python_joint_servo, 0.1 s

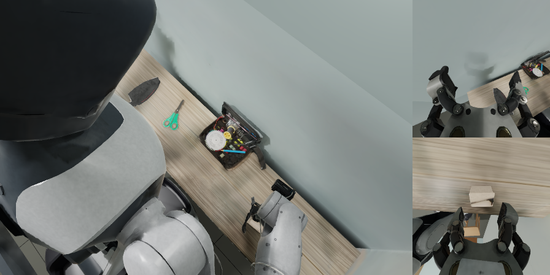R joints -110 -22 93 -125 -29 25 80, 231 -358 83, 0 0 -100, 13 -99 0, 79. L joints 96 -72 -149 -118 14 -50 -70, 353 448 356, 90 -37 -25, -38 -92 -1, 121. Camera 66 -265 994, 24 25 -94, 72 -69 0
right.servo_j([-1.921, -0.390, 1.627, -2.177, -0.511, 0.435, 1.393])
right.gripper.move(0.079)
left.servo_j([1.681, -1.257, -2.593, -2.065, 0.244, -0.867, -1.223])
left.gripper.move(0.121)

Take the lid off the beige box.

right.servo_j([-1.917, -0.391, 1.617, -2.173, -0.514, 0.436, 1.389])
right.gripper.move(0.078)
